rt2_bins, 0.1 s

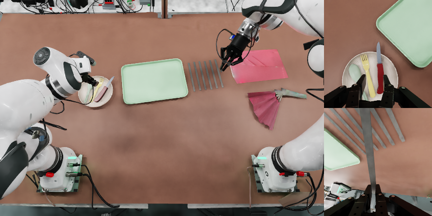R 451 -294 171, -60 47 -64, -41 -88 -26, 11. L 390 374 146, 25 -15 -96, -58 -82 -2, 39. Camera -97 12 1028, 36 1 -93, 0 -100 -1

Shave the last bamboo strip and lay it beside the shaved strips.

0 128 120 121 122 122 136 255 128 128 127 128 128 128 146
